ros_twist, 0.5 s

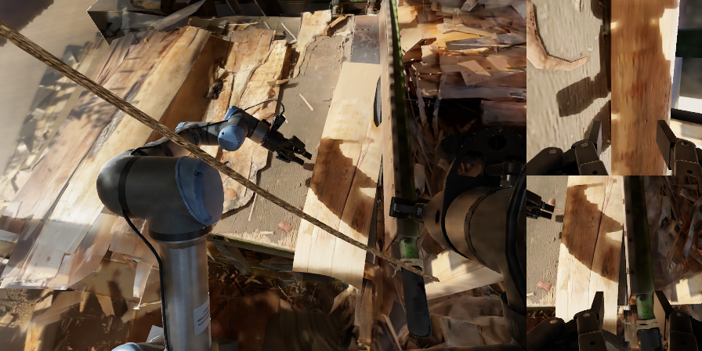R 376 -288 443, 49 -2 -87, -2 -100 1, 45. L 700 -53 70, -13 -86 -49, -4 -49 87, 50. Camera 161 -121 861, 48 22 -85, 23 -97 -12

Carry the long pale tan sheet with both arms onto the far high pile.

right_twist: {linear: {x: 0.000, y: 0.000, z: 0.000}, angular: {x: 0.00, y: 0.00, z: 0.00}}
right_gripper: {position: 0.045}
left_twist: {linear: {x: 0.005, y: -0.006, z: 0.000}, angular: {x: -0.02, y: 0.00, z: 0.00}}
left_gripper: {position: 0.050}
